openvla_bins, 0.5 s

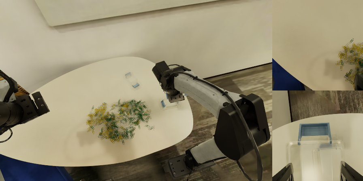R 209 13 692, 44 19 88, 15 95 -28, 57. L -342 73 428, -26 15 95, 84 -45 30, 98. Camera 701, 0 -54 -84

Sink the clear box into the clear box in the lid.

124 133 135 119 128 124 137 128 128 128 128 128 128 255
